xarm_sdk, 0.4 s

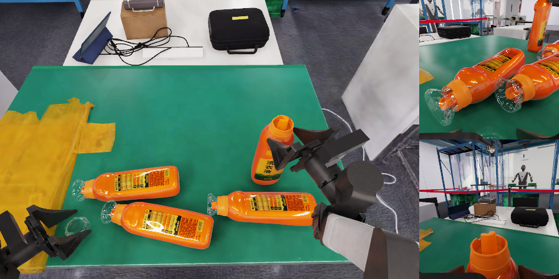R 465 -266 228, 88 46 9, 47 -88 -5, 74. L 312 259 26, 71 -70 -13, -70 -71 2, 74. Camera 108 -92 715, 58 0 -81, 2 -100 1
right.set_servo_cartesian([464.6, -266.5, 228.0, -27.1, -84.2, -125.1])
right.set_gripper_position(850)
left.set_servo_cartesian([311.8, 259.3, 26.4, 171.4, -82.4, -35.8])
left.set_gripper_position(850)

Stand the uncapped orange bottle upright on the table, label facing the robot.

right.set_servo_cartesian([464.4, -267.2, 240.1, -8.2, -83.3, -144.5])
left.set_servo_cartesian([311.9, 259.2, 28.3, 171.3, -82.1, -35.7])
left.set_gripper_position(845)
